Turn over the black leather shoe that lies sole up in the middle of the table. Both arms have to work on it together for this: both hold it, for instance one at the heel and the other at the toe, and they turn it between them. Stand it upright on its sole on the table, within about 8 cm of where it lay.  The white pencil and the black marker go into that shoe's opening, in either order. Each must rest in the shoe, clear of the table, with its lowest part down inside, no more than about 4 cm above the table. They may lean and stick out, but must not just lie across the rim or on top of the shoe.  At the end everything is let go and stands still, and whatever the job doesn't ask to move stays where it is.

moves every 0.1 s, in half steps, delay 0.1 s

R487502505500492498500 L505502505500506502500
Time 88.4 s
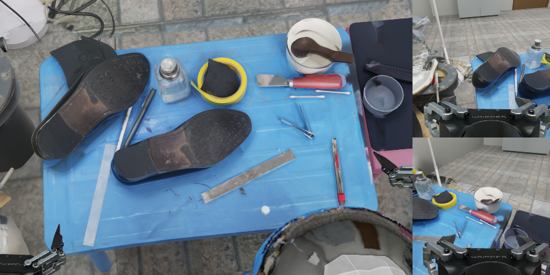C571 R579766337456556570586502552104e612727195 L425764301502555583600503495104e468730161

R471504510500484498500 L512504511498512502500
R443508519503468496500e589496563 L524508521497524504500e415480495
R421512527504454493500e616496599 L535510530496532507500e387476503
R412518529504446491500 L539520530492538509500
R410518530506444493500 L542518533493540507500
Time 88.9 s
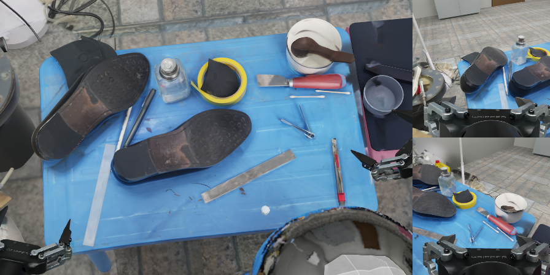C571 R565767341441557557568497573104e628727210 L432765306516557580597507476104e452728162

R414520529504446493500 L537518536496540507500
R417522528504446491500 L538520534496540509500
R419522526506444491500e552482676 L536522532494540509500e386478560
R421524525504444491500e529484675 L538520534494540507500e385472570
R426526524504446491500 L538526532494540507500
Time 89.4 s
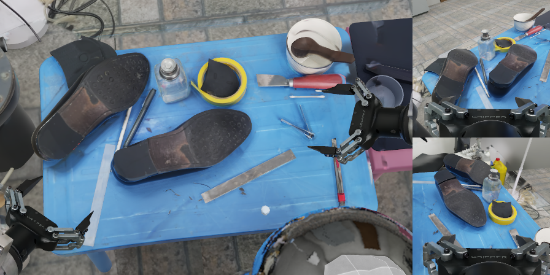C571 R542772346424560523522490597104e645727251 L442769315539563567581512442104e424724175

R426524524506446491500 L538526532494540509500
R428526522506446491500 L539528530494540509500
R428524524506446493500 L536528532494540509500
R434524521504450493500 L533528529494538507500
R441524519504454493500 L528524530496534507500
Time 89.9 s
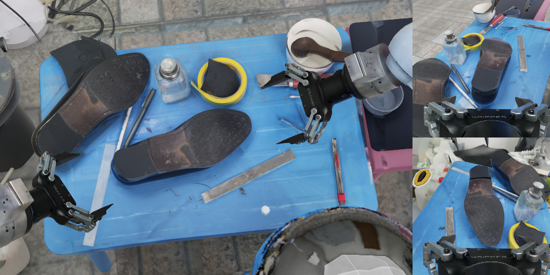C571 R522779349426566486470486594104e634733287 L453776322556569546553513416104e402719197

R460516514503468495500e452486584 L520518522497524505500
R475510511501482496500e480472559 L513510517499514504500
R494508507501492496500 L506506509500506502500
R498504502 L504502503
hold
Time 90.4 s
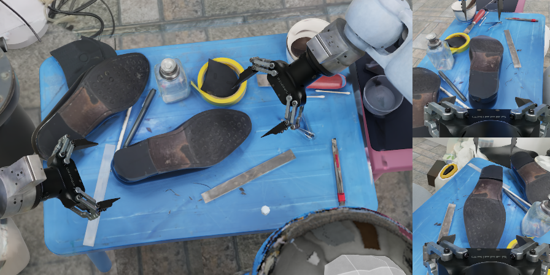C571 R515782351433569473451486586104e623732304 L457779326560572535538513409104e398721210

hold
hold
R491510496 L507512507
R481520494 L516522513
R468534487 L531534519
R461544482e493502507 L536542522
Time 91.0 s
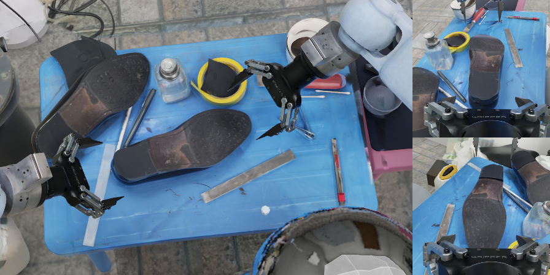C571 R512785351433569473450486586104e622733304 L460783327560572535538513408104e400724212

R463542480e494498509 L537540520
R472536486 L529534518
R479524494 L520522512
R485516495 L513516509
R493510496500502500460 L507508507500500500460
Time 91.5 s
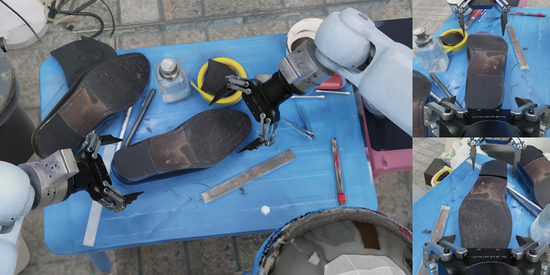C571 R504793347433569472450486586104e619734306 L467791331560572535538512408104e404732217

R496508497500502500460e507490506 L503504505500500500460
R500506498500500500460e507488506 L500502502500500500460
R500506498500500498460 L500502500500500500460
R500504498500500498460 L502502498500500500460
R500506498500500500460 L502502498500500500460
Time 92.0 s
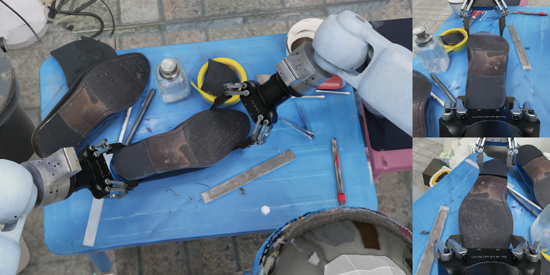C571 R503794347433569473451486586084e619733306 L467792332560572535538513408063e404733217

R500498498 L502494498500500500460
R500490498 L502486498500500500460
R500474498 L502470500
R500458500 L502454502
R497456504 L499454506
